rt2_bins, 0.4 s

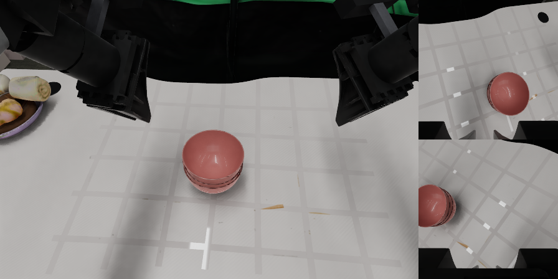R 392 -190 185, 33 38 -86, 49 -85 -19, 24. L 383 138 214, 45 -38 -81, -40 -89 19, 24. Camera 65 20 535, 64 2 -77, -1 -100 -4

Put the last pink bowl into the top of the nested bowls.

1 128 128 128 128 128 128 173 128 128 128 128 128 128 172
